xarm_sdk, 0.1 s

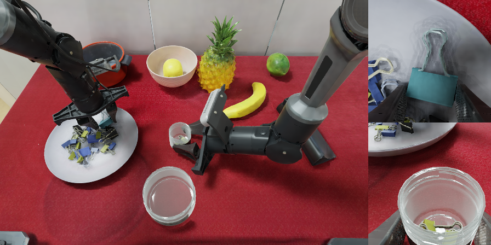R 265 -8 26, 30 85 -44, 94 -33 -1, 51. L 308 189 35, 10 -4 -99, 47 -88 8, 38. Camera -2 -22 458, 59 2 -81, 2 -100 -1
right.set_servo_cartesian([265.4, -7.8, 25.8, -178.7, -64.1, 69.3])
right.set_gripper_position(434)
left.set_servo_cartesian([308.1, 188.9, 35.2, 175.5, -3.8, 28.6])
left.set_gripper_position(326)

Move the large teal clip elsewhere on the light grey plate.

right.set_servo_cartesian([265.1, -7.7, 25.9, -178.9, -64.1, 69.5])
right.set_gripper_position(399)
left.set_servo_cartesian([314.0, 188.2, 33.2, 175.2, -4.4, 28.8])
left.set_gripper_position(273)
